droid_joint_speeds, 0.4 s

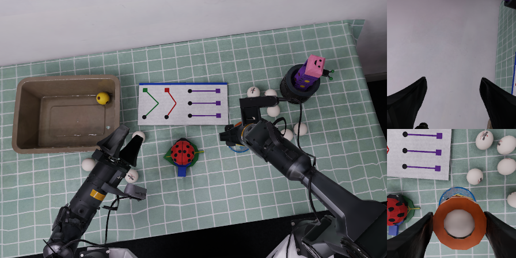R joints 34 88 -62 -12 57 42, 291 -153 148, 25 -2 -97, -5 -100 1, 61. L joints -8 71 -18 39 -59 50, 294 128 269, 75 -66 4, -12 -20 -97, 74. Camera 123 6 1002, 22 -3 -97, -14 -99 0

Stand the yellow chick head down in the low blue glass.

[0.00, 0.10, 0.19, -0.03, -0.28, 0.06, 0.50, 0.00, 0.00, 0.00, 0.00, 0.00, 0.00, 0.26]
